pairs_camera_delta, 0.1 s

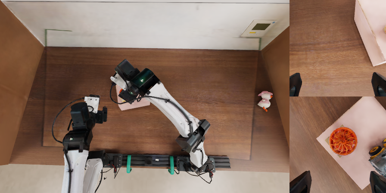R -78 -21 701, -33 13 94, 50 -81 29, 66. L -240 54 732, -4 -41 91, 99 11 9, 80. Camera 903, -1 -33 -94

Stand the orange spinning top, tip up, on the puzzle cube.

done
